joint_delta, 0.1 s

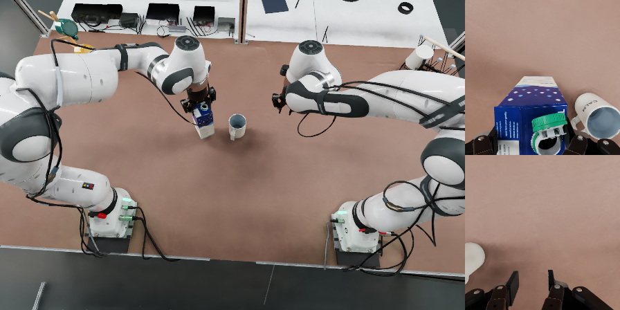R joints 26 0 13 -129 1 129 48, 399 -195 211, 0 0 -100, -15 -99 0, 40. L joints -7 1 -38 -127 0 127 -76, 377 160 221, -1 0 -100, 52 -85 0, 70. Camera -175 4 1117, 37 1 -93, 6 -100 1

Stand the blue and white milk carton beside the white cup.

R500500500500500500500499 L470603503551578531423460
